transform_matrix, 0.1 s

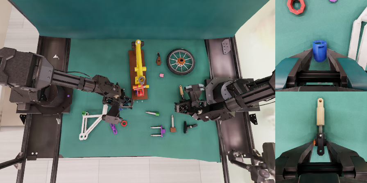R -35 -246 19, 40 4 -92, 12 -99 0, 25. L -56 111 16, -18 3 -98, 18 98 0, 26. Camera -150 25 793, 22 -2 -97, 0 -100 2
right matrix: 0.910 0.116 0.398 -0.035 0.108 -0.993 0.043 -0.246 0.400 0.004 -0.917 0.019; gripper: 0.025
left matrix: -0.968 0.177 -0.176 -0.056 0.174 0.984 0.033 0.111 0.179 0.002 -0.984 0.016; gripper: 0.026

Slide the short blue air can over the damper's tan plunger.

right matrix: 0.910 0.116 0.399 -0.035 0.108 -0.993 0.042 -0.246 0.401 0.005 -0.916 0.019; gripper: 0.000
left matrix: -0.968 0.177 -0.176 -0.056 0.174 0.984 0.031 0.110 0.179 -0.001 -0.984 0.024; gripper: 0.000
